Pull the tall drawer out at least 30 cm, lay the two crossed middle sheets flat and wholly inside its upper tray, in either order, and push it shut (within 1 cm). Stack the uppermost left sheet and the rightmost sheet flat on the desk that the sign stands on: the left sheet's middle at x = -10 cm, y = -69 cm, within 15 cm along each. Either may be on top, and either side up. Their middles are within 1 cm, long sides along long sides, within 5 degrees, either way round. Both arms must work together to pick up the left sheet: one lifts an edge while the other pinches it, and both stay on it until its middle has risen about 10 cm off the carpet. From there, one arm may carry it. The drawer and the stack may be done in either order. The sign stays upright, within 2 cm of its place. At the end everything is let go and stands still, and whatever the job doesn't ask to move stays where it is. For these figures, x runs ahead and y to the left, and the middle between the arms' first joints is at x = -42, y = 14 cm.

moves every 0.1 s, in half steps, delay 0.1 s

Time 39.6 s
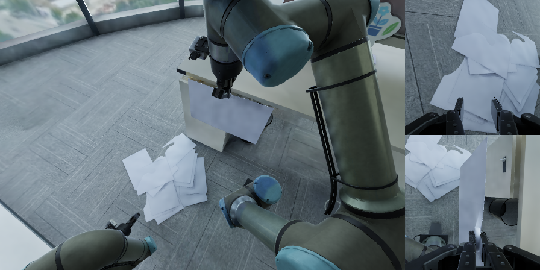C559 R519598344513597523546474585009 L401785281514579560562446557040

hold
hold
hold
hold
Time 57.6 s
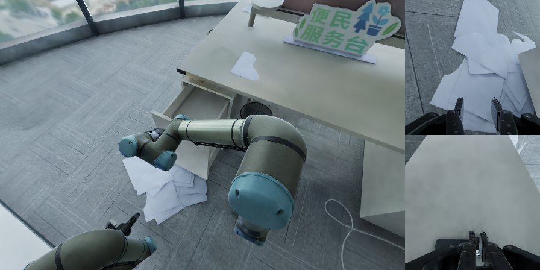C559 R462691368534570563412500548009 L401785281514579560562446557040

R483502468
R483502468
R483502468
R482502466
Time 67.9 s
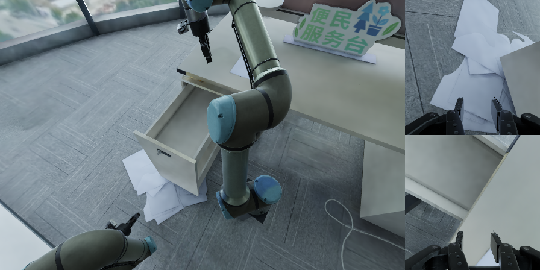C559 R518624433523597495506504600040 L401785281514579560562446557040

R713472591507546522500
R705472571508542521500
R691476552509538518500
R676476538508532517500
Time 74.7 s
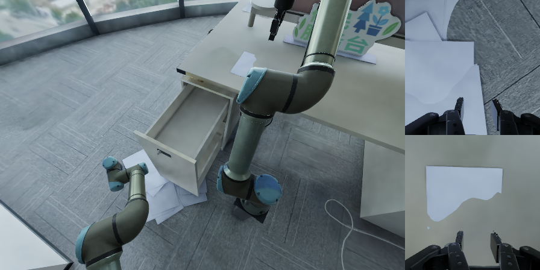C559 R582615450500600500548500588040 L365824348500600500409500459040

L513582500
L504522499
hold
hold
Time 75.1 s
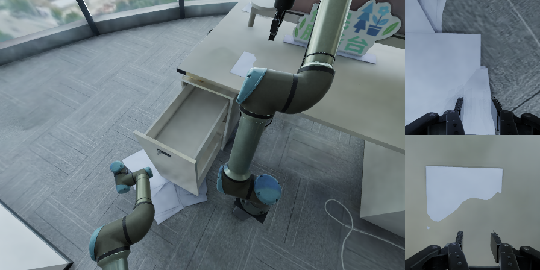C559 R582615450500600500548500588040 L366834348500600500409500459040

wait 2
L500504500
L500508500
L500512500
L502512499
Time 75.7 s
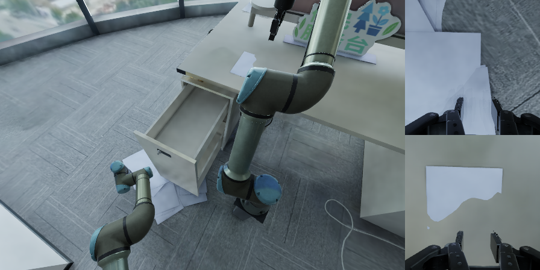C559 R582615450500600500548500588040 L366835348500600500409500459040

L503512500
L503510500
L501510502
L500508500
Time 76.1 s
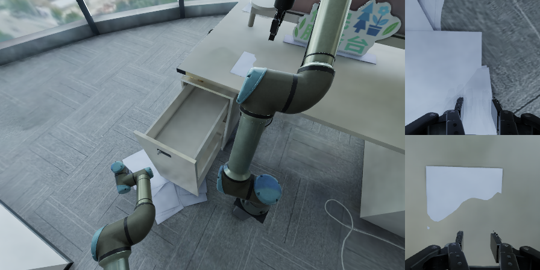C559 R582615450500600500548500588040 L367837348500600500409500459040

L500508500
L502506499
L502506499
L502506499
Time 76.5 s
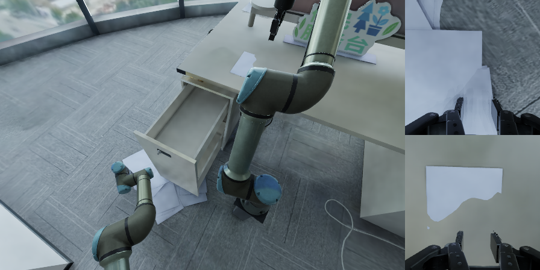C559 R582615450500600500548500588040 L367838348500600500409500459040

L501506502500502500500
L501506502
L501506502
L502508499
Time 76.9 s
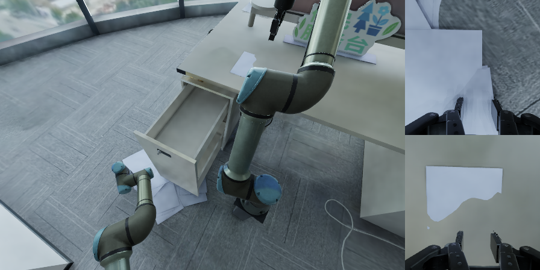C559 R582615450500600500548500588040 L367839348500600500409500459040

L502508499
L502508499
L501504502
L500502500500500500460
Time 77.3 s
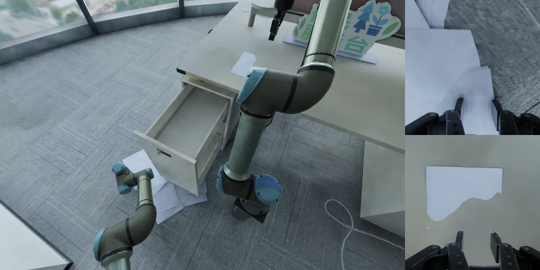C559 R582615450500600500548500588040 L367840348500600500409500459040

L502502499500500500460
L502502499500500500462
L500504497499500498478
L499500498500500500490
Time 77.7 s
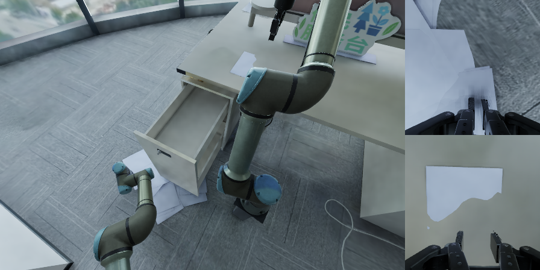C559 R582615450500600500548500588040 L367839348500600500409500459009

L498500501500500500491
L501498494500500500491
L500498500500500500491
hold
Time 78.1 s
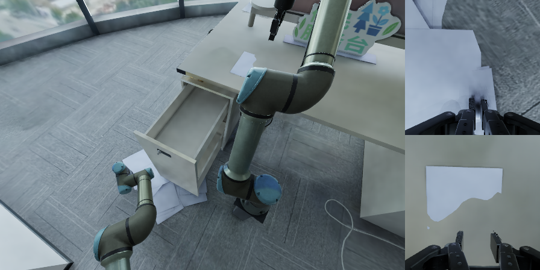C559 R582615450500600500548500588040 L367839348500600500409500459009

hold
hold
hold
hold
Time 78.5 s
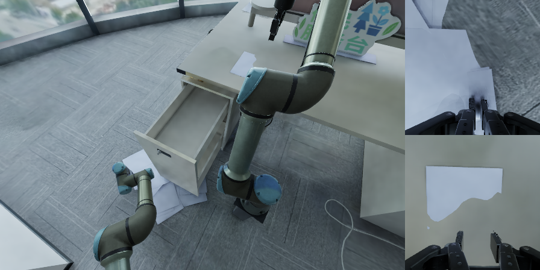C559 R582615450500600500548500588040 L367839348500600500409500459009

hold
hold
hold
hold
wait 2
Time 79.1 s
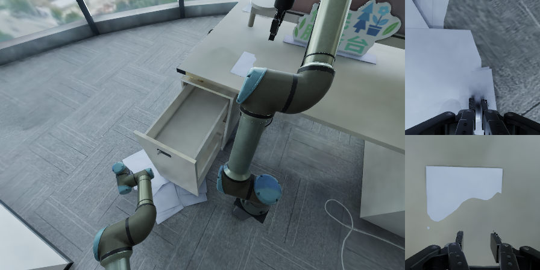C559 R582615450500600500548500588040 L367839348500600500409500459009

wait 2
L494488499
L482458496
L466412488
L449368475
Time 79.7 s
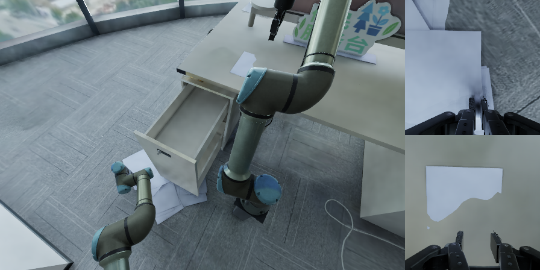C559 R582615450500600500548500588040 L365833347500600500409500459009

L443336460
L441314444
L448306424
L457310410
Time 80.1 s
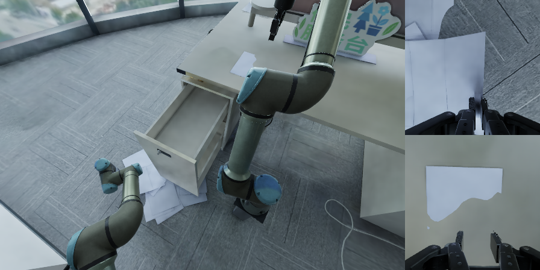C559 R582615450500600500548500588040 L355802338500600500409500459009

L470324403
L482352406
L490386420
L495430446
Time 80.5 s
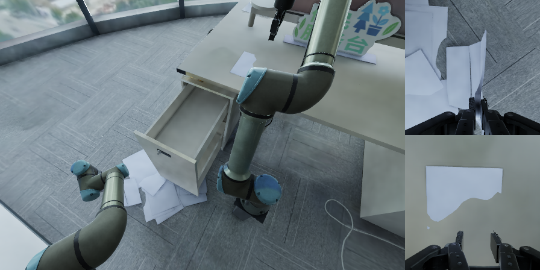C559 R582615450500600500548500588040 L351773321500600500409500459009

L498470474
L500492493
hold
hold
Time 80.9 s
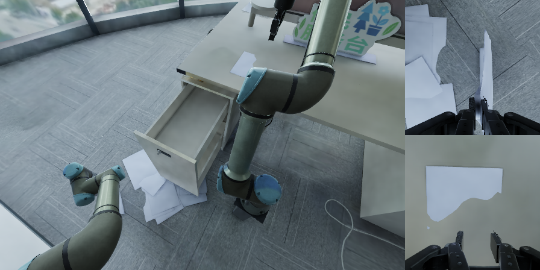C559 R582615450500600500548500588040 L351770318500600500409500459009

hold
L508494504
L519490508
L527486512
L530486513
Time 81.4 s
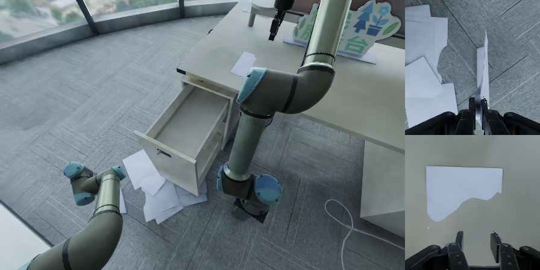C559 R582615450500600500548500588040 L354768319500600500409500459009

L530486513
L530486513
L527488512
L523488510
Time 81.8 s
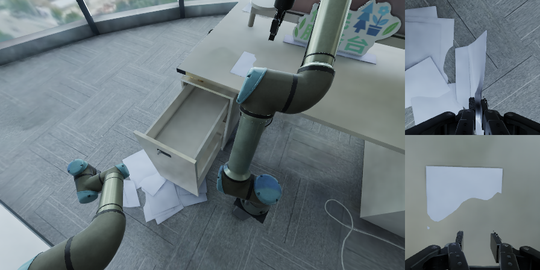C559 R582615450500600500548500588040 L358765322500600500409500459009

L520492507
L520488507
L522484509
L526478511
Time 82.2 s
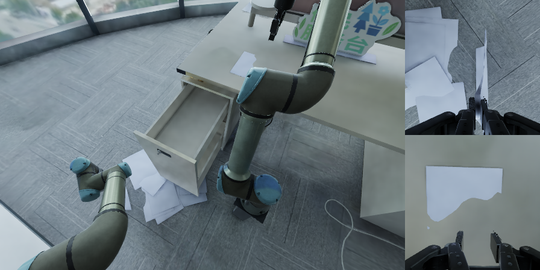C559 R582615450500600500548500588040 L362763323500600500409500459009

L519484508
L515484506
L510482503
L511474504
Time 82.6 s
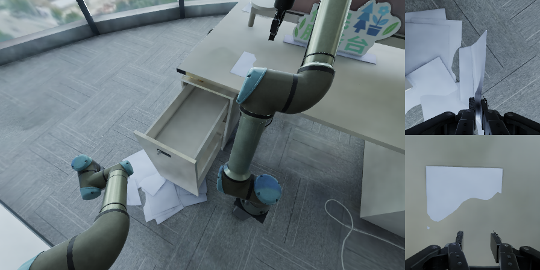C559 R582615450500600500548500588040 L364760324500600500409500459009

L511474504
L508484504
L506494501
hold
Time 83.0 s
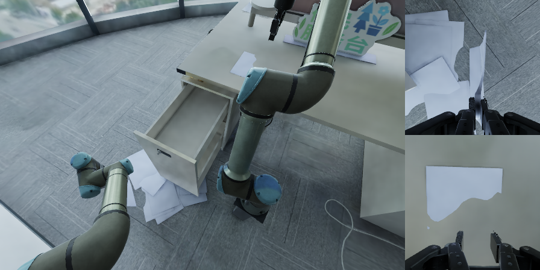C559 R582615450500600500548500588040 L366756325500600500409500459009

hold
hold
hold
hold
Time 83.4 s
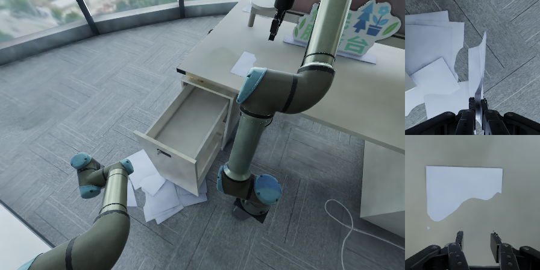C559 R582615450500600500548500588040 L366757325500600500409500459009

hold
hold
L501496502
L505486506500506500491
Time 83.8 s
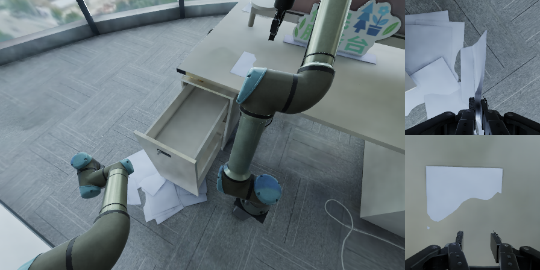C559 R582615450500600500548500588040 L366757325500600500409500459009

L508468511500514500491
L514448519502522499491
L518428524502528499491
L526414528503534500491
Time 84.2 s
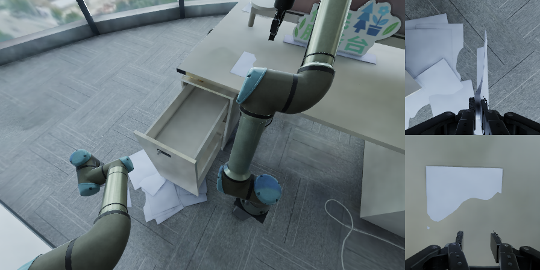C559 R582615450500600500548500588040 L368749327501600500405501470009

L532398529503540500491
L537384530503546500491
L543370530503552500491
L550358527503556500491
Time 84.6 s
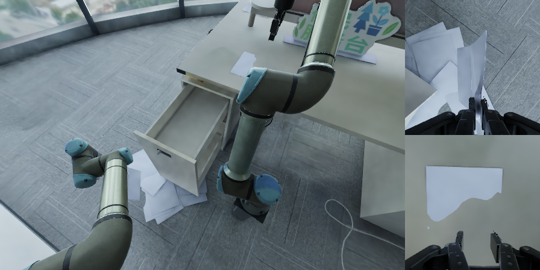C559 R582615450500600500548500588040 L374729333500600502400501497009

L557350523504560502491
L562340516504562502491
L569334509504566502491
L572328499504568502491
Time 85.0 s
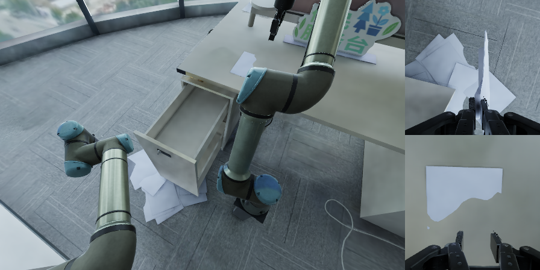C559 R582615450500600500548500588040 L385701336500600504406499534009

L574328489506570501491
L578326481506570501491
L581326472504570502491
L583328461505572504491
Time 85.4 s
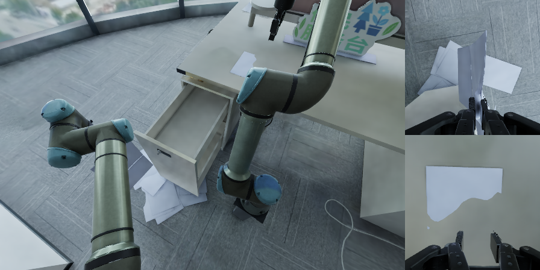C559 R582615450500600500548500588040 L399670333502600506430497571009

L583330451505572504491
L583336441507572502491
L583344433505568504491
L577354425505568504491
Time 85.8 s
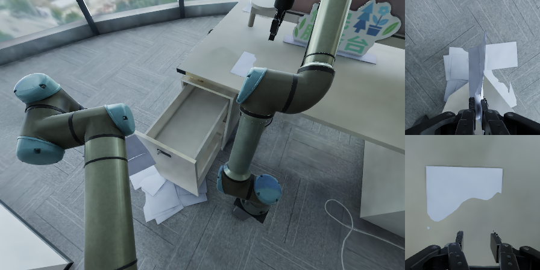C559 R582615450500600500548500588040 L414641323503600509467493594009

L573362421505564504491
L568372417505562504491
L565384417505558504491
L558394417505554504491
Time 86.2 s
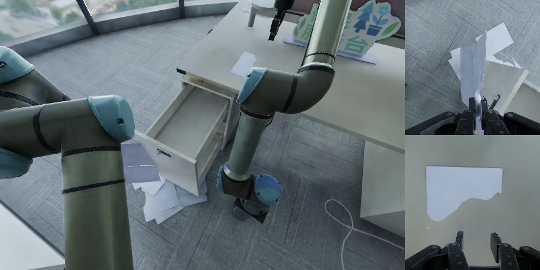C559 R582615450500600500548500588040 L427617308504599510506490599009

L552406419505550504491
L545420424504546502491
L540432430504540502491
L533444440504534502491
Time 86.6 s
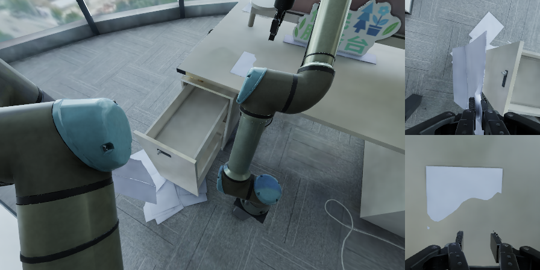C559 R582615450500600500548500588040 L435602294506599511535487593009

L526456451504526502491
L518468464501520502491
L510482477500512500491
L506492491
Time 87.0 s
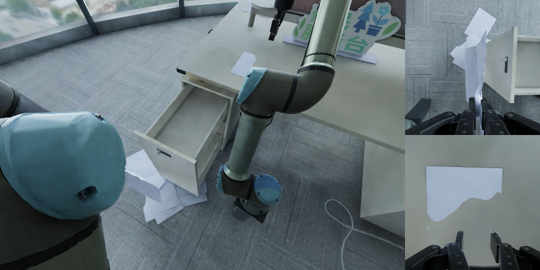C559 R582615450500600500548500588040 L439595287506599512547486587009

hold
hold
hold
hold
